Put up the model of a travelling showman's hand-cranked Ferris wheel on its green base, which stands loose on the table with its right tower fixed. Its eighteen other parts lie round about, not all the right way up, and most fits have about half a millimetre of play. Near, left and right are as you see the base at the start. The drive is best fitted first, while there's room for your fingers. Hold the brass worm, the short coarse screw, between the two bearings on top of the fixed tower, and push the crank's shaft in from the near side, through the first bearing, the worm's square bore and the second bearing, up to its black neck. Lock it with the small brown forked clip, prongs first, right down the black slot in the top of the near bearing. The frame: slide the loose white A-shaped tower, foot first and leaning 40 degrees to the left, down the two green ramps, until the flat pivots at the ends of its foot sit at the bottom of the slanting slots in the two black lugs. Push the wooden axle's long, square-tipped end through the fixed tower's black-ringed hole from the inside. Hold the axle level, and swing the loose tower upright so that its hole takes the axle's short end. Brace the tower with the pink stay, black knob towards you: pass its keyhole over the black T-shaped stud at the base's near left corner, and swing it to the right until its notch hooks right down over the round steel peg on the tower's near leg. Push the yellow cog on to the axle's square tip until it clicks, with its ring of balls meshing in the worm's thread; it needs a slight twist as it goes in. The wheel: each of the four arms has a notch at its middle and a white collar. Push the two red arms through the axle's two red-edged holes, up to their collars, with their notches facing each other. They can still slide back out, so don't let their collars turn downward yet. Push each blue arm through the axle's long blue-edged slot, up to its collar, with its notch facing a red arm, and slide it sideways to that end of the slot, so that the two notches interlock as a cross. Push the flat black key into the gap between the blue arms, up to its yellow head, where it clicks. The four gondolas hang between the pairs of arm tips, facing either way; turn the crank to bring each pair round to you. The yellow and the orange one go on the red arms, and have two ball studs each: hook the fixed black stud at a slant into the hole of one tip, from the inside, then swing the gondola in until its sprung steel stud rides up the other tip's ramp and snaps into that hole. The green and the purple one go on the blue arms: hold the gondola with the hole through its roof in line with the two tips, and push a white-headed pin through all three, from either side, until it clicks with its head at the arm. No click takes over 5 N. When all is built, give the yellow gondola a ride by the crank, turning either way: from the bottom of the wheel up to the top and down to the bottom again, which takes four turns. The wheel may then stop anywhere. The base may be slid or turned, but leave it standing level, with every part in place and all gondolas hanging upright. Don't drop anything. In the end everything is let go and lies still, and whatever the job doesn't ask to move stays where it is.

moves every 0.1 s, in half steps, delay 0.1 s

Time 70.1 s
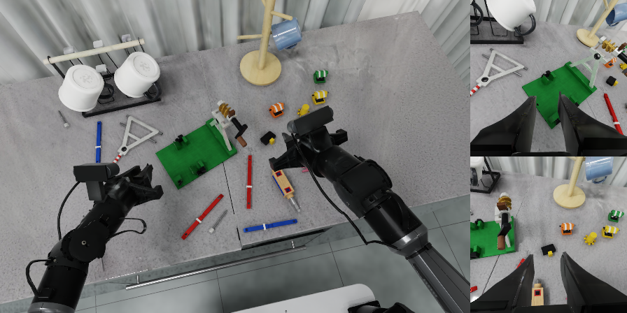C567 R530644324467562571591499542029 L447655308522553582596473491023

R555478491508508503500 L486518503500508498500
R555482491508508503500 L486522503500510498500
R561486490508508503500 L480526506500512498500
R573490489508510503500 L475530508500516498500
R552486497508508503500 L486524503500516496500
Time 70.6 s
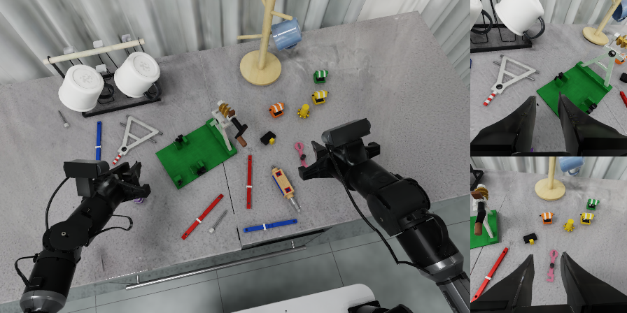C567 R545644319473562574594499535029 L439658311522553582597480486023

R552490499508508503500 L485526510502520496500
R560494498508510503500 L477528514504524498500
R574500495508512503500 L470532521508528499500
R554496501508510503500 L484514518508524495500
R555498503508510503500 L488512521512524495500
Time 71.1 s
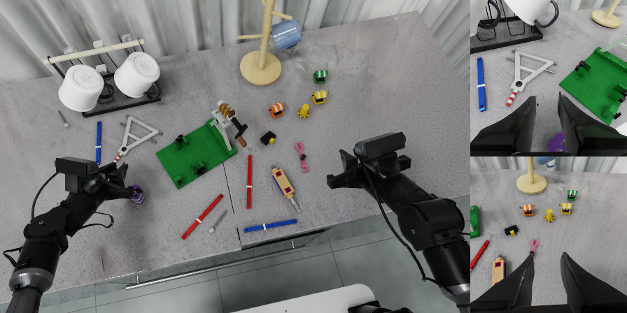C567 R560646315478561576596499528029 L427668314525555579597489477023

R563502504509510505500 L484514526512528495500
R571506503508512503500 L483520528514532497500
R555502507508510503500 L490508521513526493500
R529496511506506503500 L500498518513522491500
R511490515506502503500 L506490518513522489500
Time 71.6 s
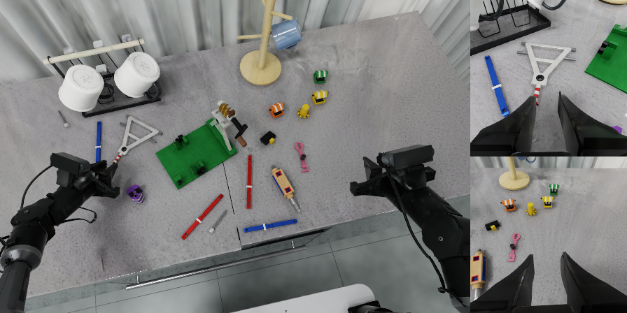C567 R572649312483560578597499522029 L417678319530557576593498465023

R504488516504502504500 L512488517513522489500
R500490516504502504500 L513484513513520487500
R500490516505502506500 L519480510513518487500
R500490516505502506500 L523476508513516485500
R499492514 L527472505513516485500
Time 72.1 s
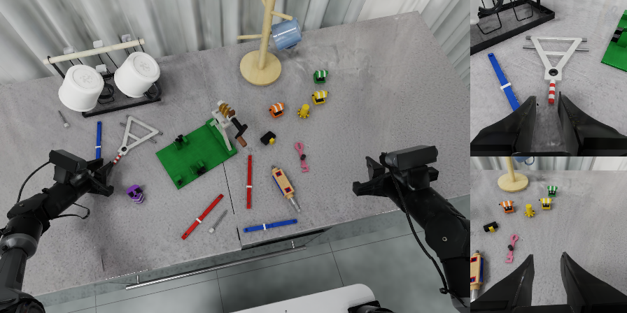C567 R573648312483558580598499522029 L412684323533557575591502458023

R501496512 L527470505513516485500
R501498508 L527466505513516485500
R501498506 L527466505513516485500
L528464503512514483500
L532460501512512483500
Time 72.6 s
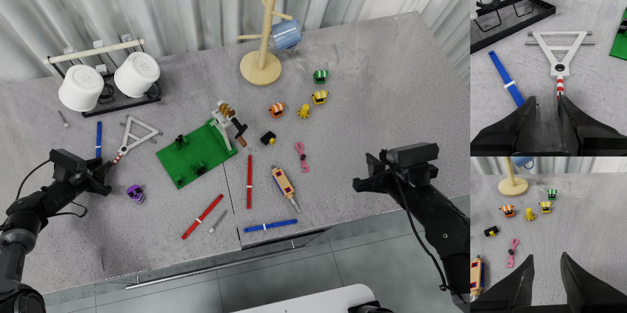C567 R573648314482557580598500521029 L410687324535557574589504455023

L536456499512512481500
L538454498512510481500
L538454498512510481500
L536454499512510481500
L534458497510510483500
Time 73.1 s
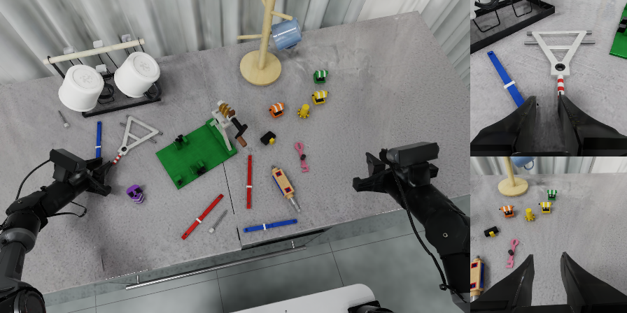C567 R573647314482557580598500521029 L410686325536556574589504454023

L528464497509508487500
L522474496505506491500
L516486496503504494500
L510496497
L506502497
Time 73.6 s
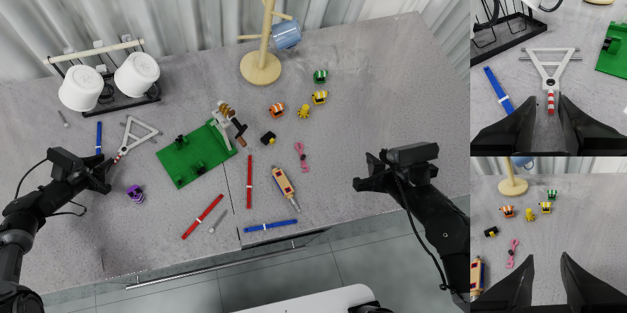C567 R573647314482557580598500521029 L413681325542550576587501451023

L502504498
hold
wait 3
L505510508
L510518515
L510526519498500500500
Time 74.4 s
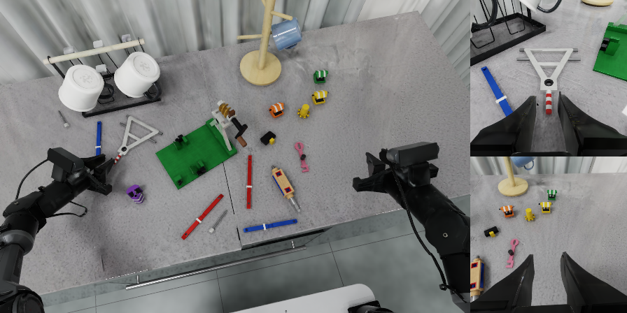C567 R573647314482557580598500521029 L414681325542550576587500451023

L510530519
L506528520
L502518518
L500514518
L502514518
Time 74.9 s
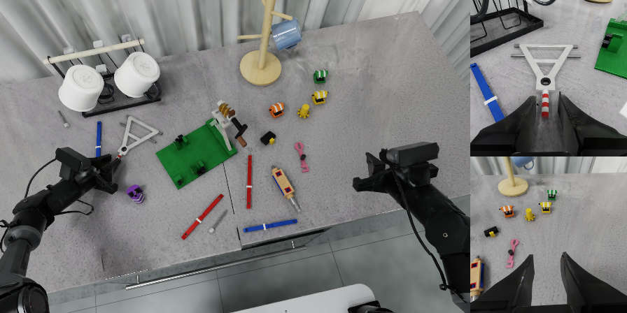C567 R573647314482557580598500521029 L416686326543550575587498451023

L502518520
L502518520
L502514516
L499508512
L499506510
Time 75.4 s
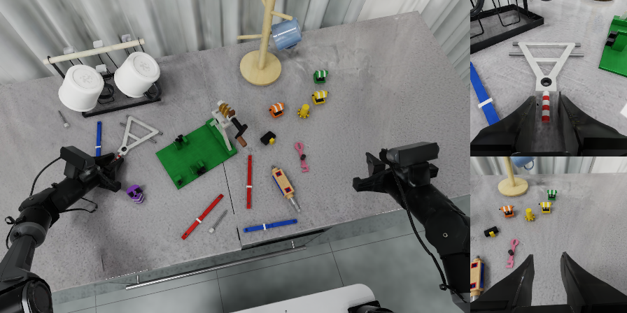C567 R573647314482557580598500521029 L417688328543550575587498451023

L497504510
L497504510
L499504508
L499504506
L500504504
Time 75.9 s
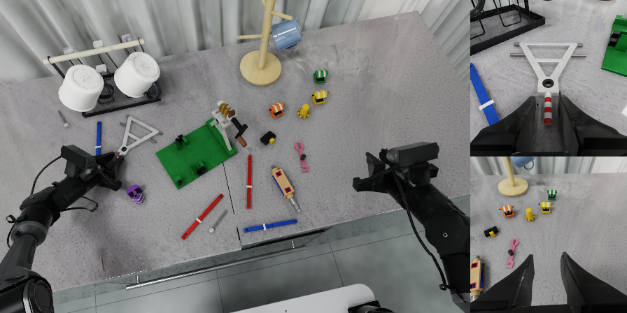C567 R573647314482557580598500521029 L417688329542550575587499451023

L498502502
hold
hold
hold
L500500498500500500477
L500500498500500500477
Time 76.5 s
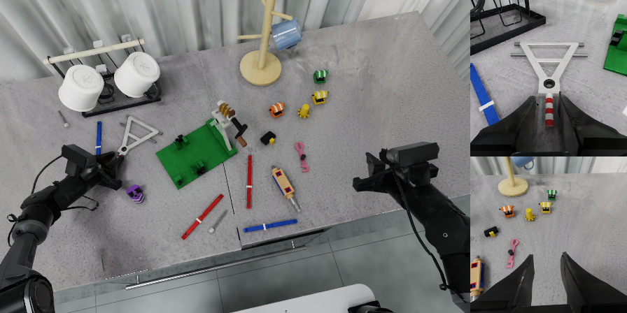C567 R573647314482557580598500521029 L416688330542551575587499451016

L500500498498500500491
L500500498498500500493
L500500500500500500493
L500500498500500500493
hold
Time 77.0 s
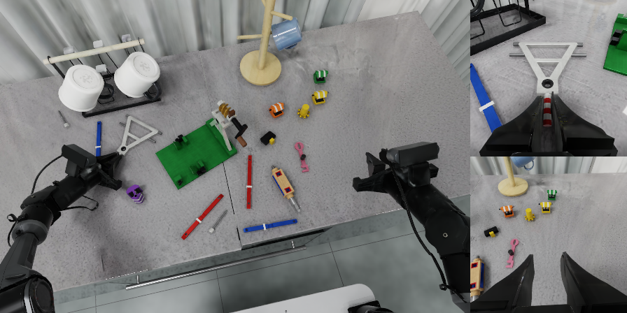C567 R573647314482557580598500521029 L416688330542551575587500451007

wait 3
R478498498498498496500 L500480498
R455498496495498492500 L500460498
R437498496495498492500 L497450488497494494493
R435498496497498490500 L492440483497490488493
R430498499497496488500 L485432467494482478493
R426498499497496486500 L477434452491474471493
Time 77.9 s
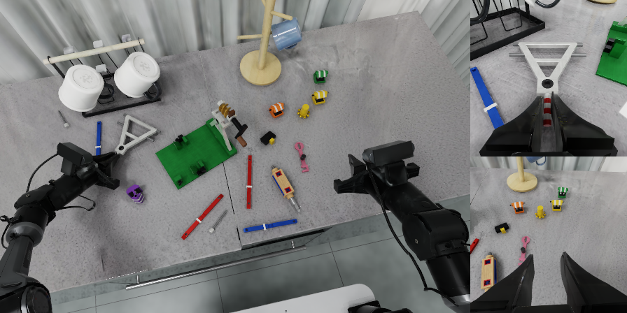C567 R562647313483560578597496524029 L416683328542552575589496454007

R450500499499498488500 L484452459494480475493
R450502499499500486500 L489458465494482475493
R442502500498498484500 L491460465494482475493
R434502500498498484500 L492460461493482473493
R432502503500496482500 L492458461495480470493
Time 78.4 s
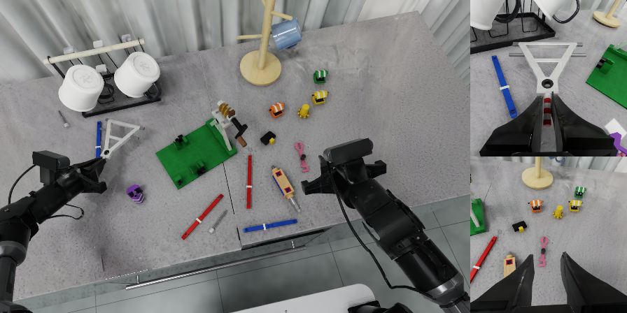C567 R546648313483564575596492528029 L412674319538551578593479469007

R432504505500496480500 L492458463495480470493
R436504504500498478500 L495460466495482472493
R438506506500498478500 L497458468495482470493
R440506508502498478500 L499460468497482470493
R442504508504498478500 L499462468497482470493
